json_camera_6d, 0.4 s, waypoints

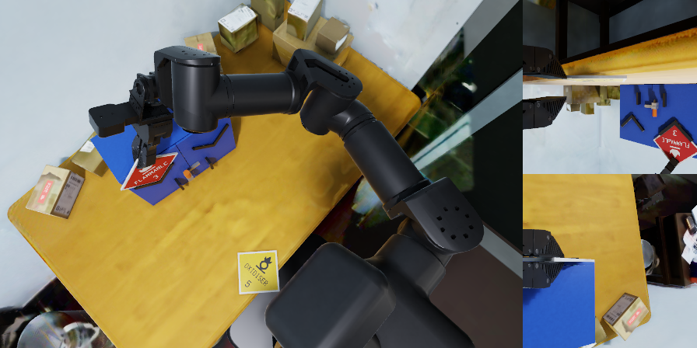R -286 -29 775, -39 55 73, -60 -76 25, 5. L 39 389 932, -7 -95 31, 0 -31 -95, 25. Camera 1028, 0 -31 -95
{"right": {"position": [-0.286, -0.029, 0.775], "rotation": [-0.695, 0.341, -0.633, -0.601, -0.759, 0.251], "gripper": 0.005}, "left": {"position": [0.039, 0.389, 0.932], "rotation": [-0.998, 0.064, -0.017, -0.004, -0.307, -0.952], "gripper": 0.025}}

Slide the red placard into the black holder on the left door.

{"right": {"position": [-0.276, -0.043, 0.758], "rotation": [-0.694, 0.341, -0.634, -0.600, -0.760, 0.248], "gripper": 0.022}, "left": {"position": [0.039, 0.374, 0.955], "rotation": [-0.998, 0.064, -0.017, -0.003, -0.307, -0.952], "gripper": 0.025}}
